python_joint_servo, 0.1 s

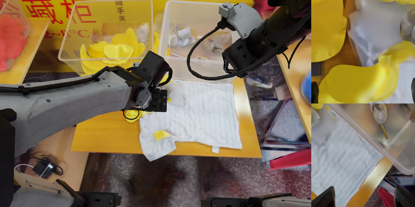R joints 10 89 90 -71 0 -28, 337 -172 220, 34 6 -94, 59 -79 17, 64. L joints -34 96 55 -30 -11 -31, 312 65 37, 37 -1 -93, -1 -100 1, 97. Camera 48 9 551, 45 3 -89, 4 -100 -2
right.servo_j([0.176, 1.547, 1.565, -1.231, 0.004, -0.492])
right.gripper.move(0.064)
left.servo_j([-0.585, 1.684, 0.965, -0.518, -0.195, -0.536])
left.gripper.move(0.097)

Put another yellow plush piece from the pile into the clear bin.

right.gripper.move(0.065)
left.servo_j([-0.575, 1.706, 0.965, -0.513, -0.189, -0.527])
left.gripper.move(0.098)
